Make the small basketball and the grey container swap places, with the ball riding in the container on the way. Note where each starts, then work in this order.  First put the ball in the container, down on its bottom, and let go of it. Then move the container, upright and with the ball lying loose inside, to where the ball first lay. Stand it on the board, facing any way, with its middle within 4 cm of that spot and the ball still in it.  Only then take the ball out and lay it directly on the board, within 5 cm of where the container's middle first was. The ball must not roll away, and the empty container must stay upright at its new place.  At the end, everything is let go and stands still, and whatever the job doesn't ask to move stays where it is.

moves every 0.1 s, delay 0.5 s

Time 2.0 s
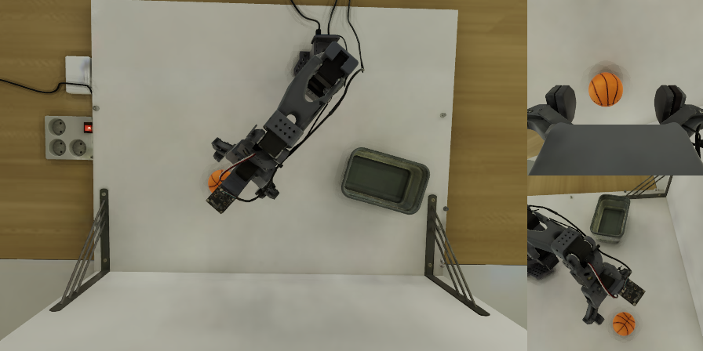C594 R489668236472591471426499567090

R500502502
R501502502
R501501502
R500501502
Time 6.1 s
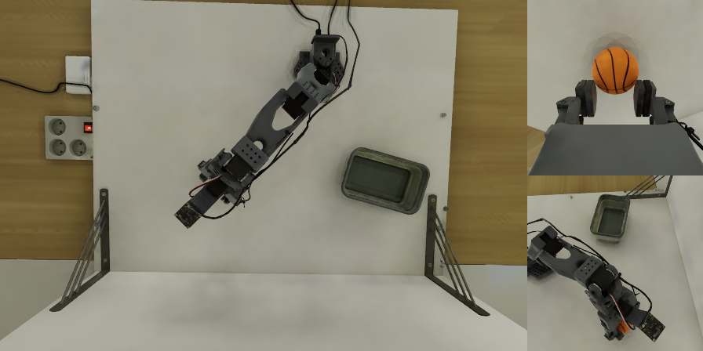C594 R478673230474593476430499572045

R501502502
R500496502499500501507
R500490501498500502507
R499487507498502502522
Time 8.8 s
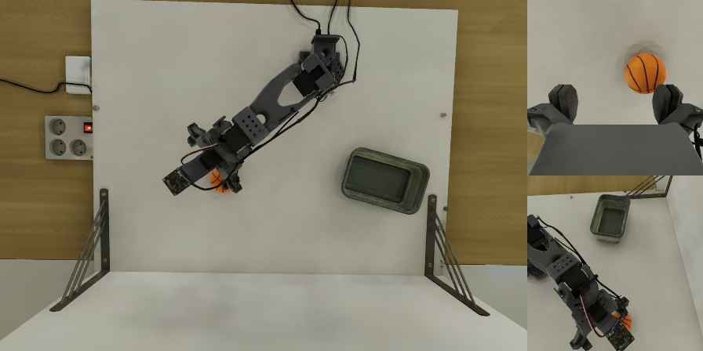C594 R476669239469592477439499579086

R503514497503498497500
R501512498502499498500
R501511498502499498500
R501509498
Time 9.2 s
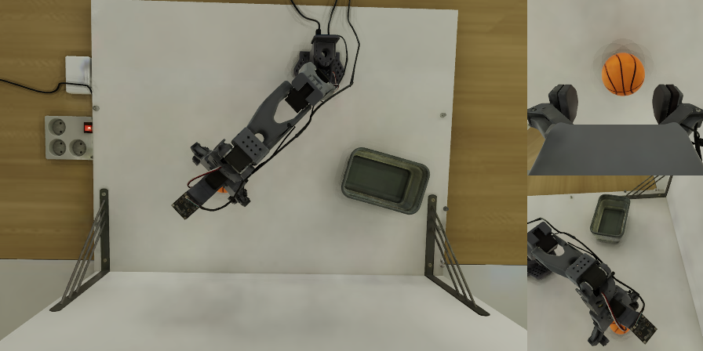C594 R479674234477595480433499574086

R501507499
R502506499
R502507499
R502507499
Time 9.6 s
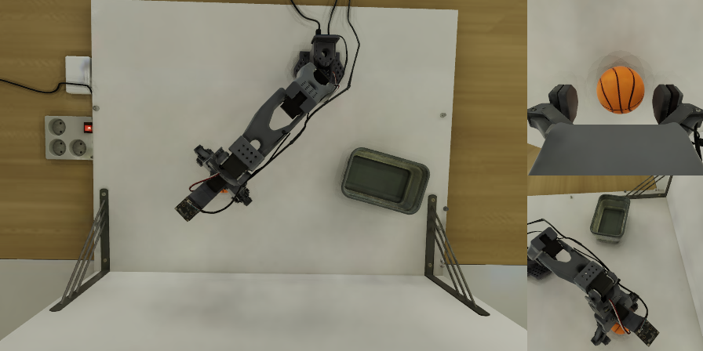C594 R480679234480597484432499573086

R502505499501499499460
R502502499501499499460
R502500499500499500461
R502501499500499500473
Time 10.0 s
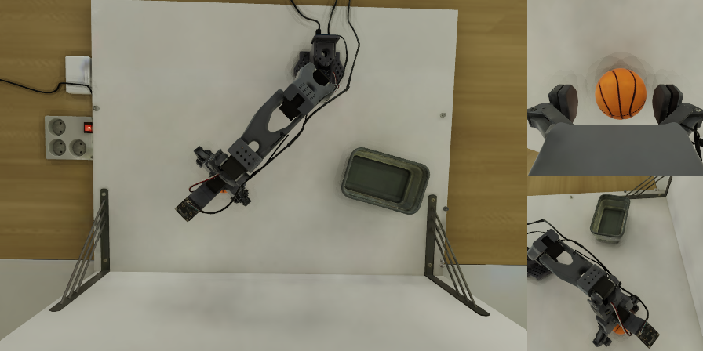C594 R479681233480596483432499573086

R502501499501499500488
R502500499500499500488
R502500499500499500489
R502500499
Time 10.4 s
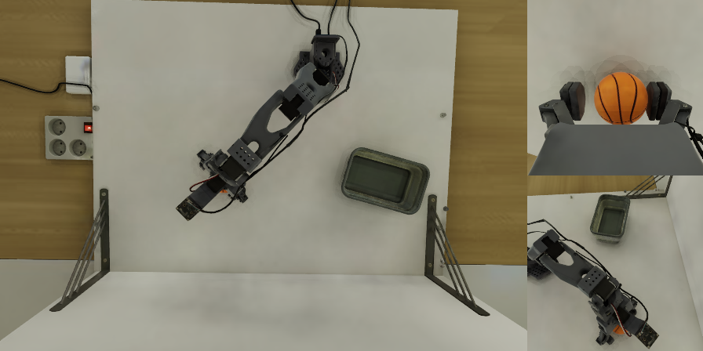C594 R479683233480597484432499573057

R502501499
R502501499
R502501499
R502501499
R502501499
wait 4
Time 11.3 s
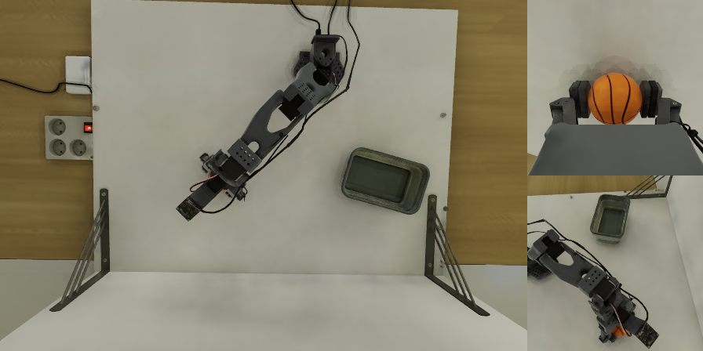C594 R479683233480597483432499573056

hold
R500492500
R500484500499500501490
R514472500495500503490
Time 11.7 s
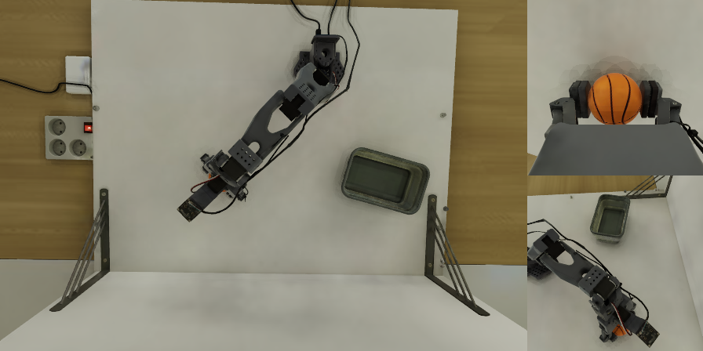C594 R479683233480597483431499573056

R528464500493500503490
R534468499493498502490
R533479499494497501490
R533484501495497500490
R522487500496498500490
R523491500497497499490
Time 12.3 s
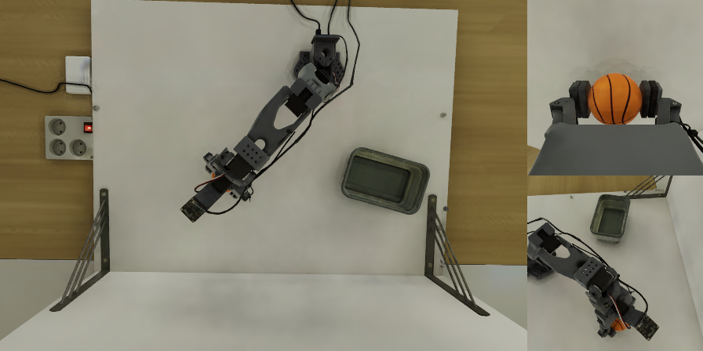C594 R485673233478595479431500573056

R531492500497496498490
R536491500497494498490
R525494501498495498490
R525497501500495498490
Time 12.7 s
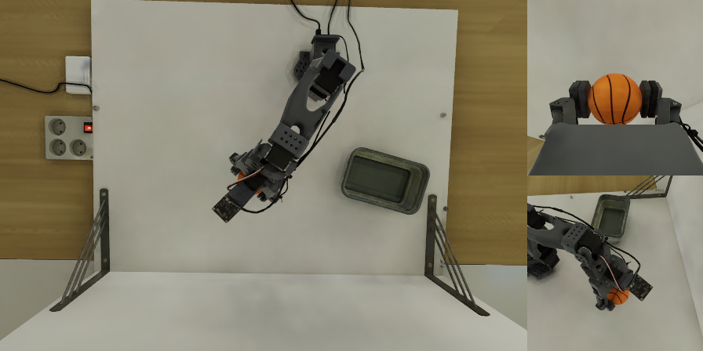C594 R498666232478593471428505569056

R532498502501494497490
R537498501500491496490
R526499501500494498490
R526499502501493498490
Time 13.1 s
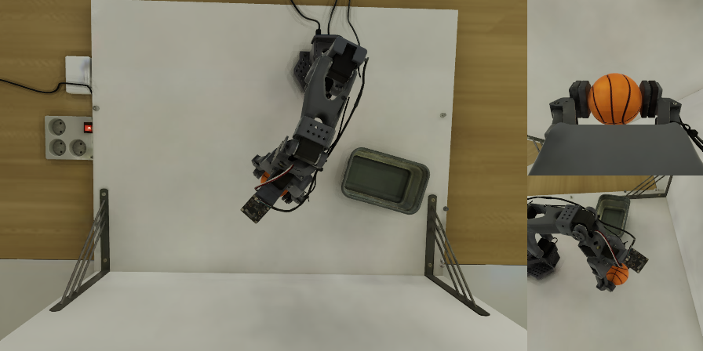C594 R510664231483593466424509564056

R532499502501492497490
R536499502501491497490
R526499502501493498490
R525499501501493498490
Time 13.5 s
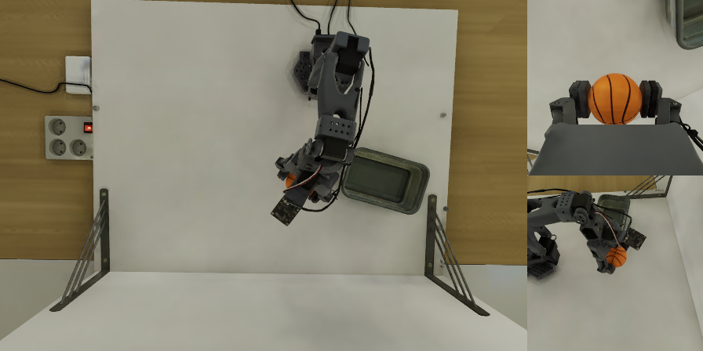C594 R522664231491593465419513557056

R531500501502493497490
R537499502503491497490
R526499501502493498490
R523499500502495499490
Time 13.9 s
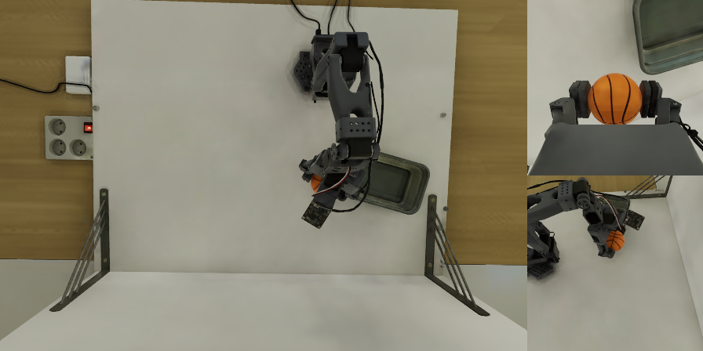C594 R535664231498594466413516547056

R522499500502496498490
R522499501501495499490
R517500501501497499490
R514499500501498499490
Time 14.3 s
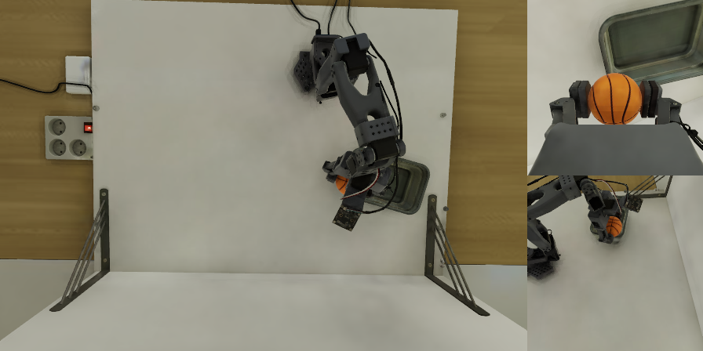C594 R548664232505595468409518538056

R511499501501498499490
R509499501
R507499500
R507499500501499500490
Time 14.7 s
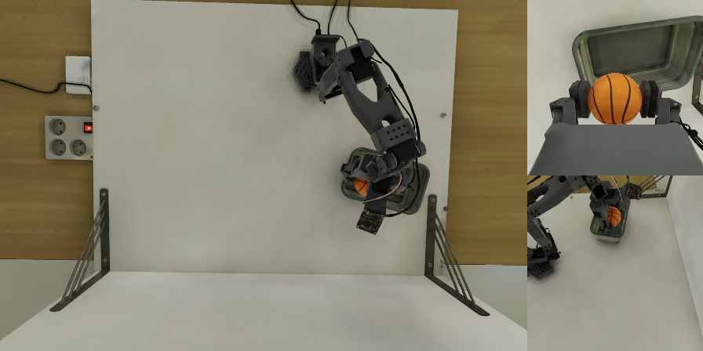C594 R556664232509595470408519533056

R506500500
R506500500
R504499501501500500490
R502499501
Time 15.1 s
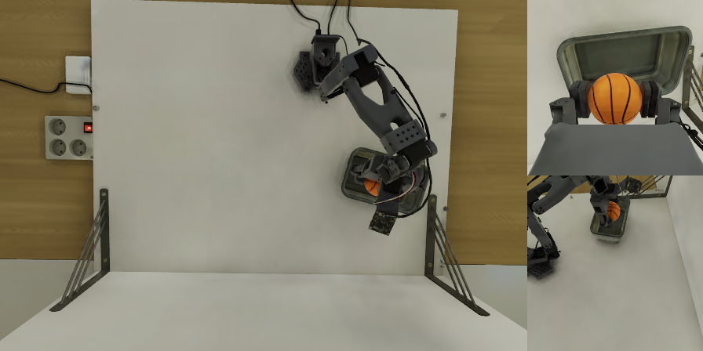C594 R560664232511595471407520531056

hold
hold
hold
R499498500
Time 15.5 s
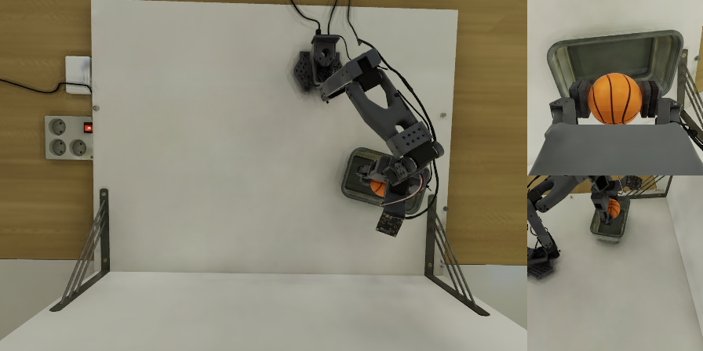C594 R563664232512595472407520530056

hold
hold
hold
hold
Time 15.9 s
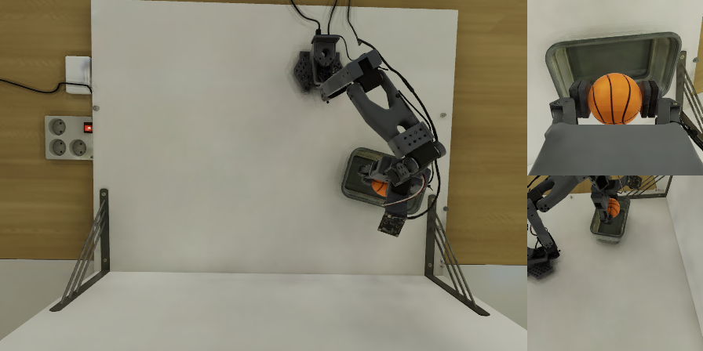C594 R563664232512595472407520530056

R504504499502499501490
R509508498503497502490
R508518500506497504490
R504525501509498506490
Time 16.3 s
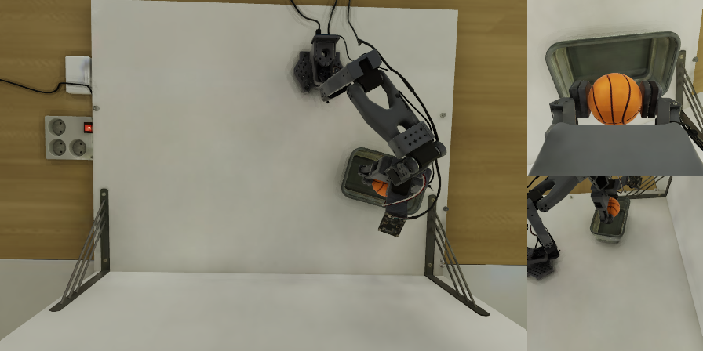C594 R563664232512595472407520530056

R501529500510499507490
R501528500510500506490
R501522500508500505490
R501517500505499503490
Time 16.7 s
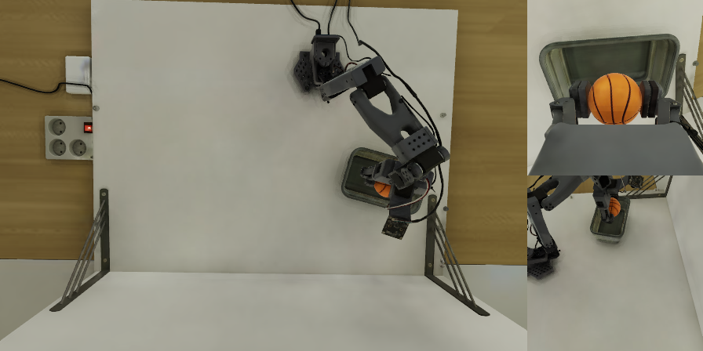C594 R565667232510597478406516529056

R500512501504499502490
R500509501503500502490
R501505499501500500519
R501502499500500500519
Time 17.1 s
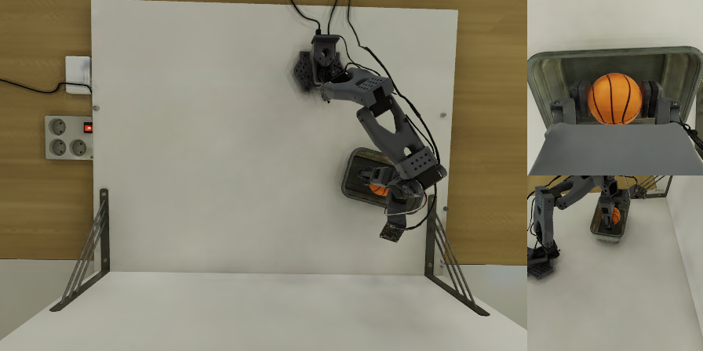C594 R566678232501600491405504530056

R501501500500499500516
R501500500500499500509
R501492499497500498500
R501486499495500497500
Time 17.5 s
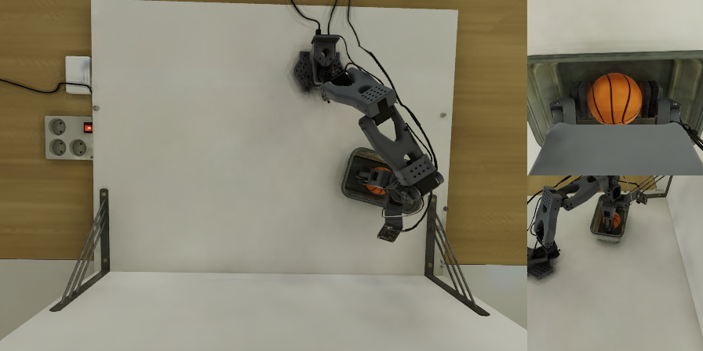C594 R565682232499600496405500530058

R501472499490500494500
R501461499486500491500
R501466498487500492500
R500477499491500495500
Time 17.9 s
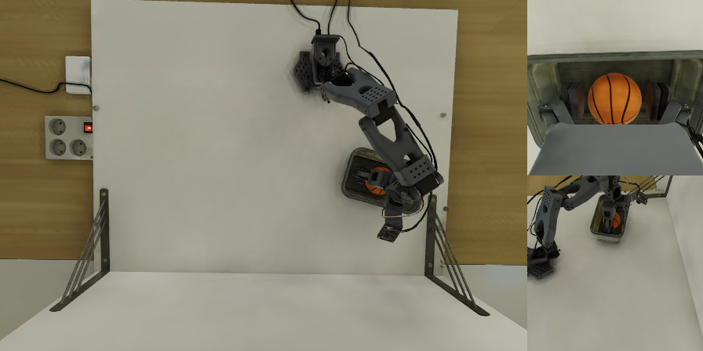C594 R566682232499600495405501530074

R500490500496500498500
R499497500
hold
hold
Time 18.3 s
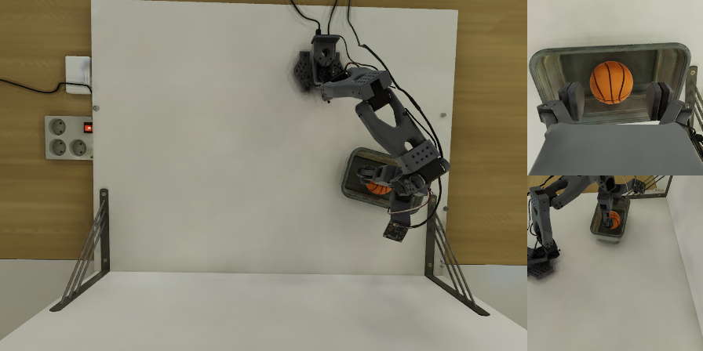C594 R566668231510597478405516528074

R493500502500501501495
R487500504500501501495
R477499507499500502481
R467499510498500503483
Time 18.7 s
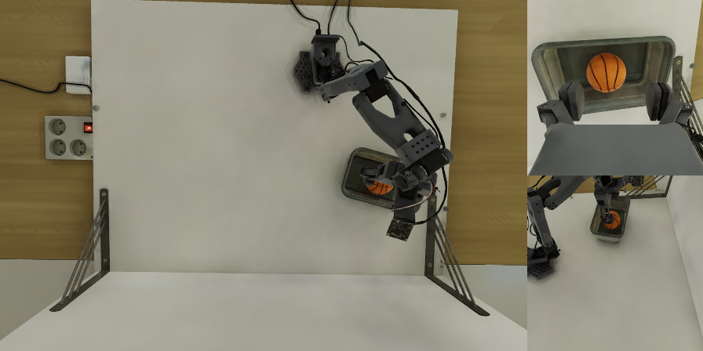C594 R567666231511596475406518528074

R476499506498501501487
R476500506498502501478
R470501508497502502482
R475501506498503502487
R488510500498502501492
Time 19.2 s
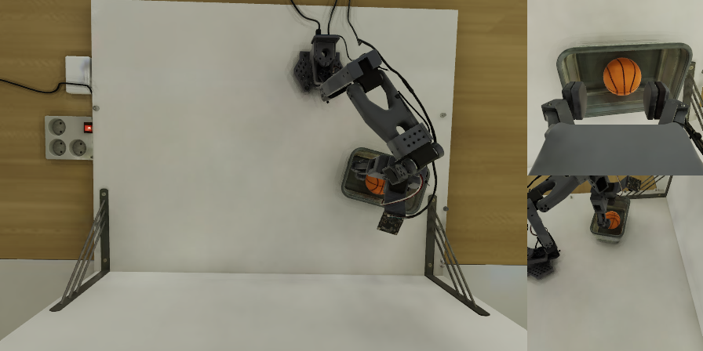C594 R558666235508597477405514527062

R495519496
R496518498
R498512499
R499506498499500500461
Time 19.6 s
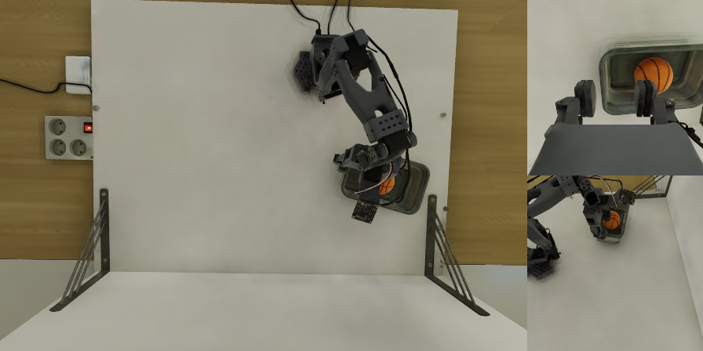C594 R548666239504597476405512529043

R499502498499500500461
R500500497499500500468
R500501498499500500486
R499500498499500500495
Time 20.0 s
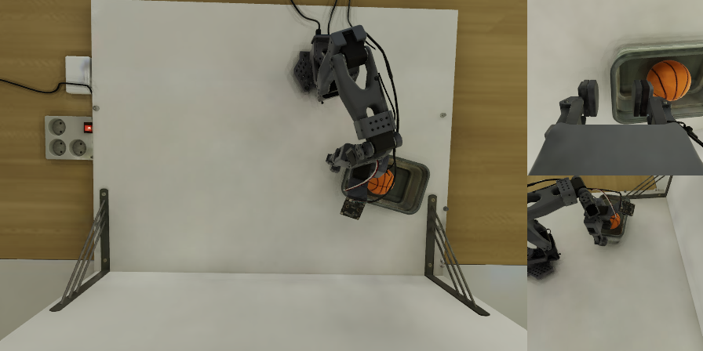C594 R547673238504597475405511529039

R499499498499500500495
R500495498499500500495
R500491498
R499486499
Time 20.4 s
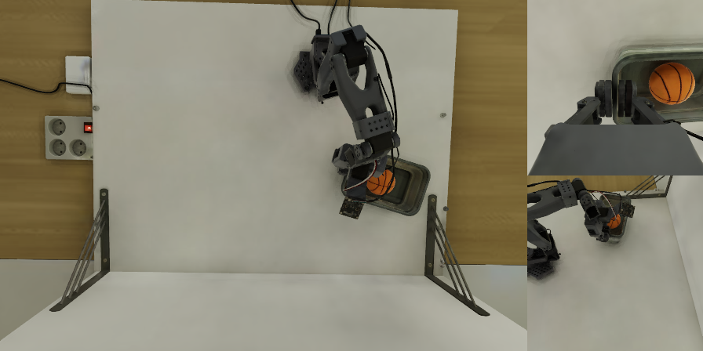C594 R547673238504597475405511529006

R500481498
R500481495497501499495
R500485496497501499495
R500492497
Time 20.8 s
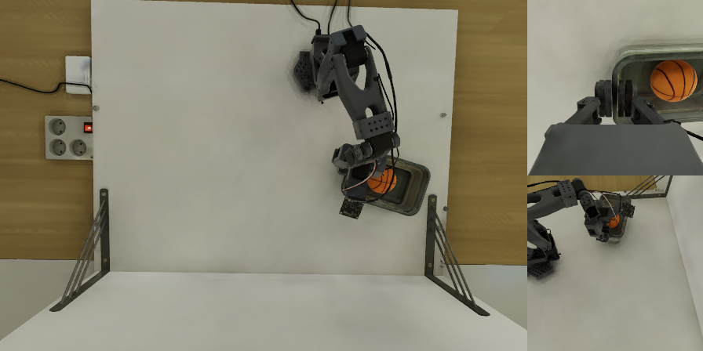C594 R547673239504597477405510529006

R500496497
R500497497
R500497497
R500497497
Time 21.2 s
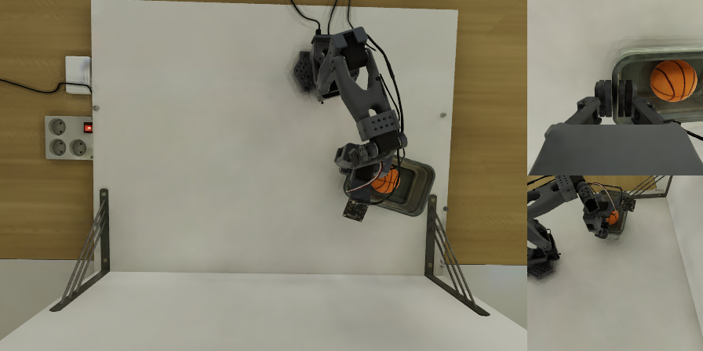C594 R546667239503597477405510529006

R500497497
R500497497
R500497497
R500497497
R500497497
R499497497
R499497497
R500498498
R500498498
R500498498
R500498498
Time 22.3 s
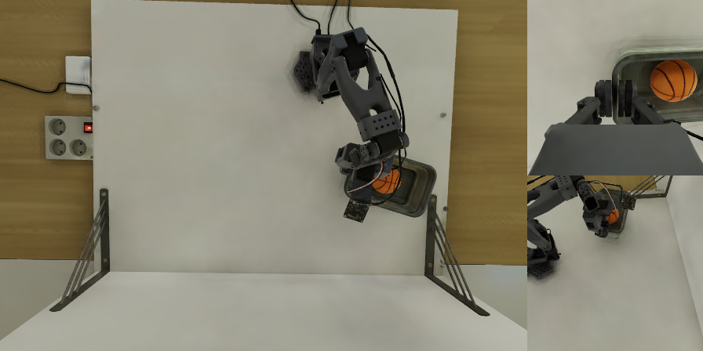C594 R547667239503597477405510529006

R500498498
R500498498
R500498499
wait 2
R495499498499503500495
R490499496499506500495
R480499494499512500495
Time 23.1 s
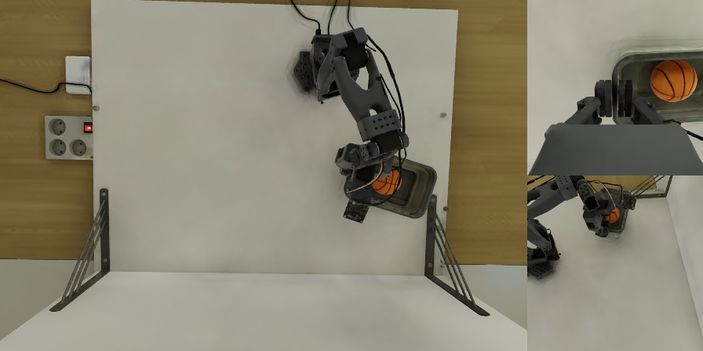C594 R546667238503597476405511530006

R472499492499517500495
R467499492499520500495
R465500494500520500495
R464501496500520500495
R463501497500520500495
R463500499500520500495
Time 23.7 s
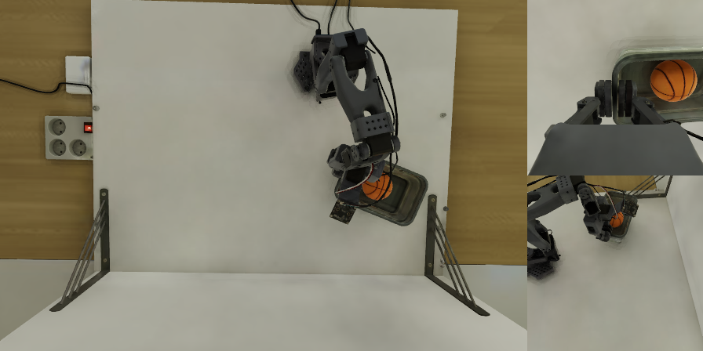C594 R539666236500597475411511544006

R462500500499519500495
R477500500499512500495
R477500503500512500495
R470499504499515500495
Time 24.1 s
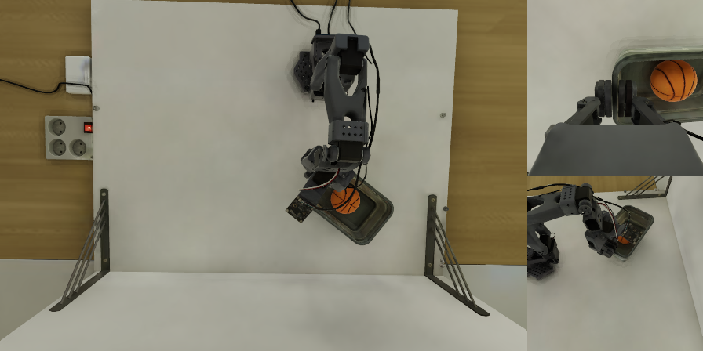C594 R525666235493597477426511567006

R475500504499512500495
R477501507500512500495
R470500510500516500495
R475500508499513500495
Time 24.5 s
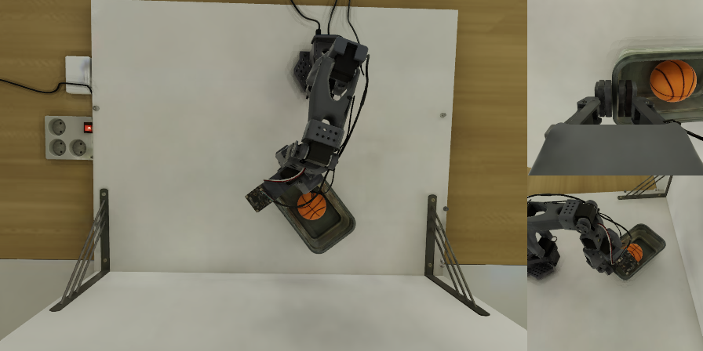C594 R514666236489597478441511580006

R477500510499512500495
R473501514500514500495
R476500512500513500495
R476500513500513500495
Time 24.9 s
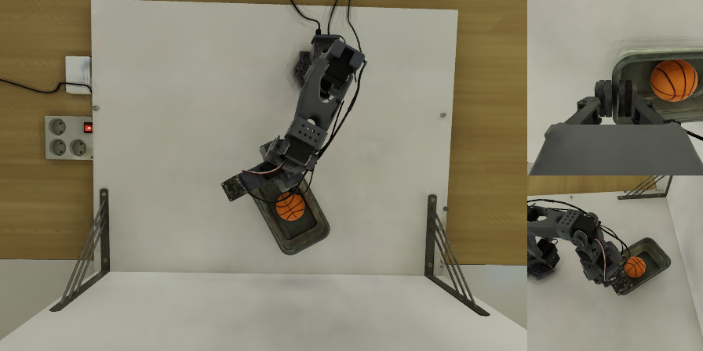C594 R502666238484597480460512591006

R472501517500515500495
R477500515500513500495
R480506515500511500495
R479513516500511500495
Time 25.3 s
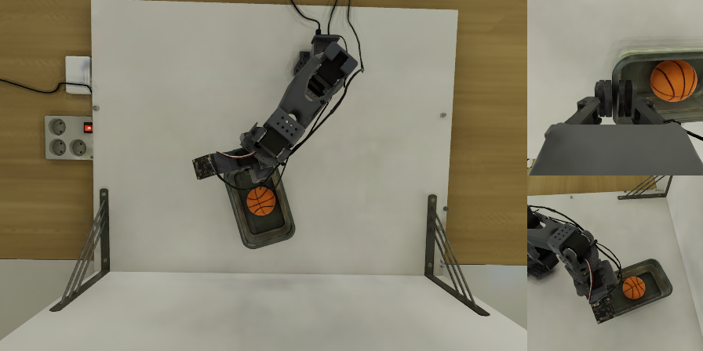C594 R492666243480597483477512597006

R486517511500507500495
R495517505500503499495
R500514501
R500510499
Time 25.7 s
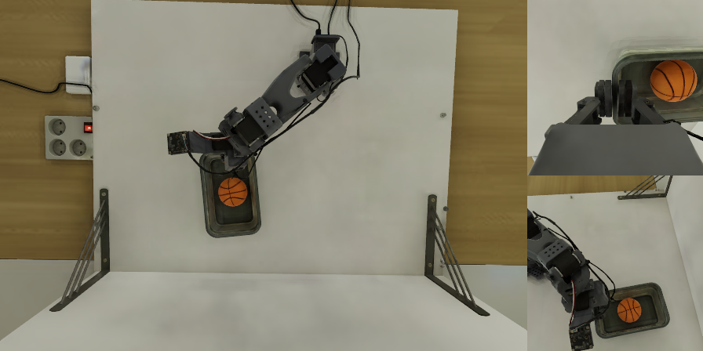C594 R484667249478596486493513599006

R500505499500499501525
R500503499500499501525
R501503499500500499521
R501502500500500499511
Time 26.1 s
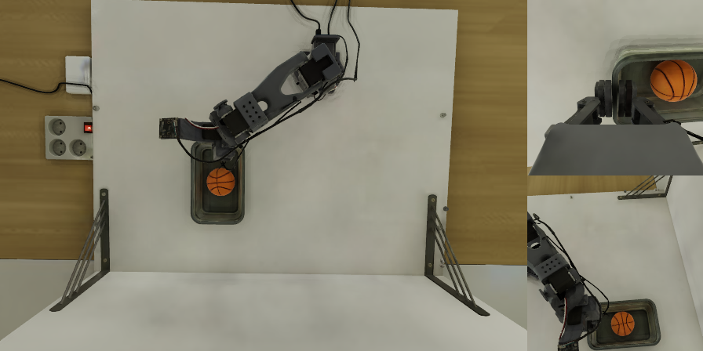C594 R480673252478597488501512599006

R503499501501499499505
R503496501
R503489501
R505484503
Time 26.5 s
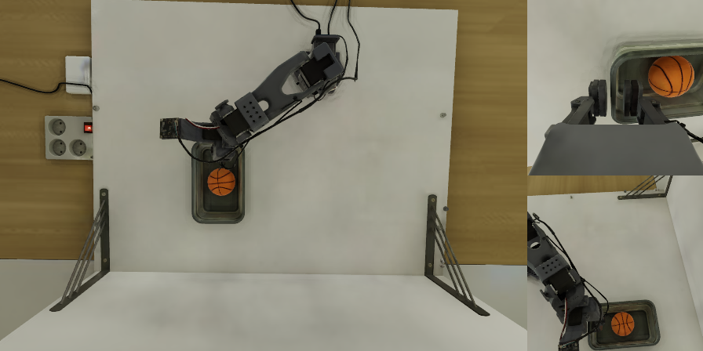C594 R479673252475596487501514599026

R504487502
R503491501
R503497501
R502501501
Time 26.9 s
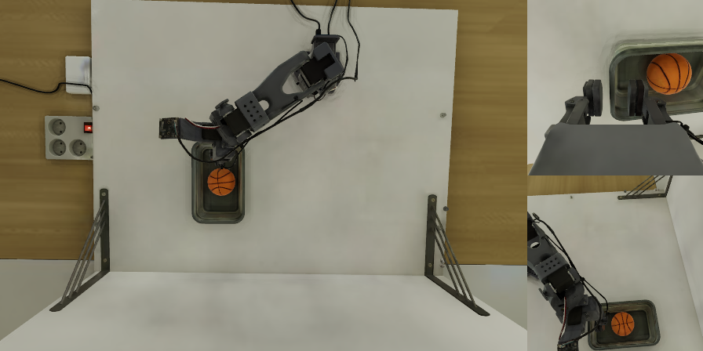C594 R479670252475596486501514599030

R503503501
R503503501
R503504501
R503504501
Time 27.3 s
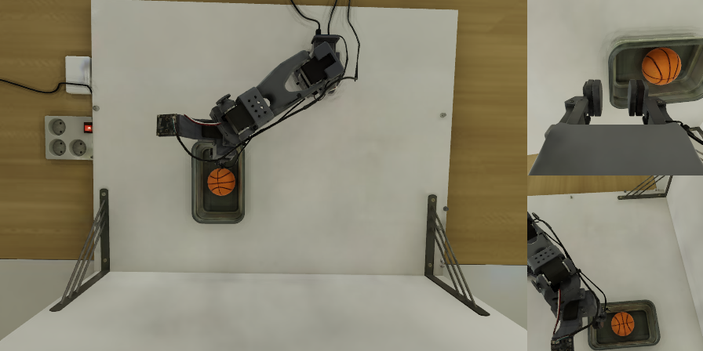C594 R479665252473595486501515599030

R502504500
R502504500
R503504501
R503504501
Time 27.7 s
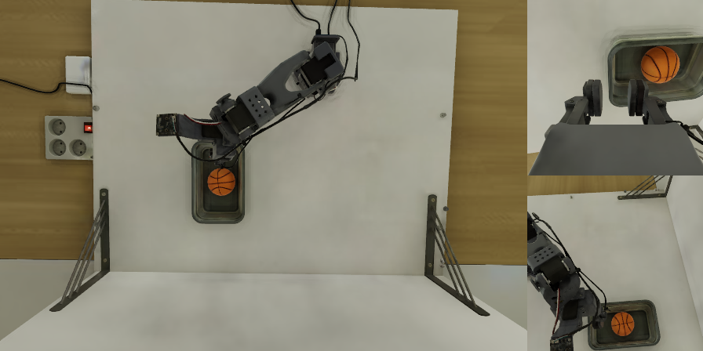C594 R479664252473595485501515599030

R503504501
R503504501
R502504501
R502503493500500499506
R502503485498499499506
R501503474496499501521
R501505466495498501519
R501504469495498501514
R501509470496499500521
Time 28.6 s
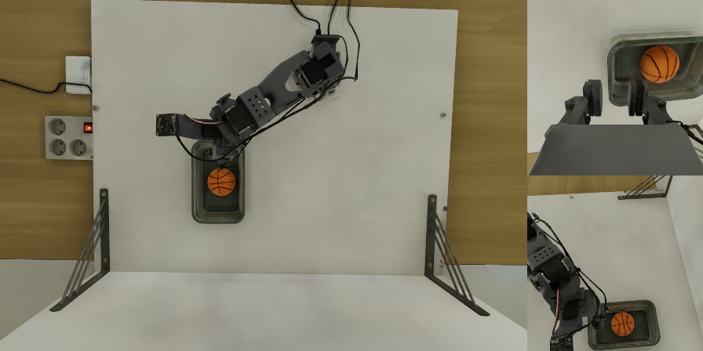C594 R479664252473595485501516599031

R500515467496500499516
R502514476498499498512
R503520490503499496507
R502525497505500495500
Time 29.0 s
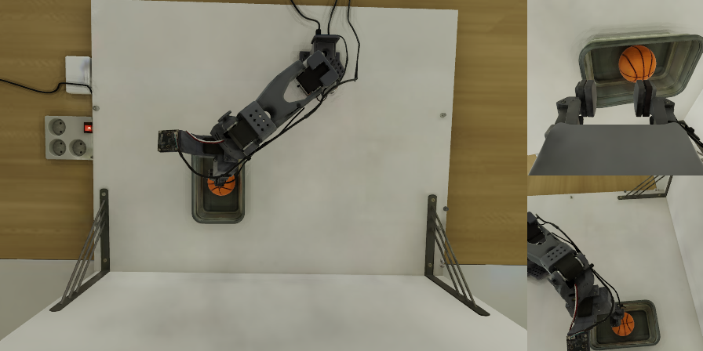C594 R479664241470593478500523597049

R502523499505500495500
R503519499504499496500
R502518499504499496500
R503517500504499496500
